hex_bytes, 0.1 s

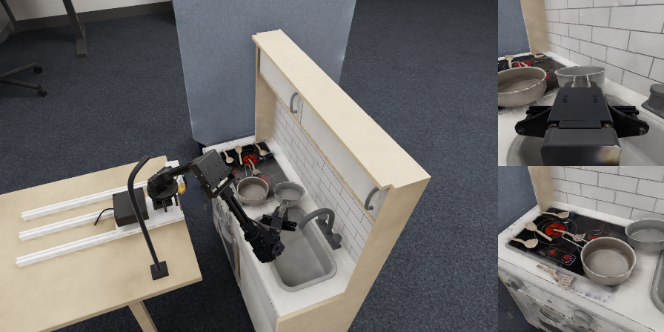R 97 817 622, 31 10 95, 95 0 -31, 21. Camera 864, 0 71 71, 100 0 0

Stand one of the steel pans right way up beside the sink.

800800800800800800B83
